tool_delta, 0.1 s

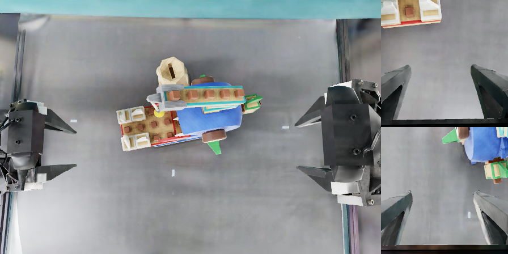R 177 420 23, -45 90 -1, -1 1 100, 59. L -239 543 24, 54 84 -2, 9 -8 -99, 59. Camera 721, 0 99 12, 100 0 0

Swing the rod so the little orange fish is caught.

R491496508499497500501 L512503489501497505501
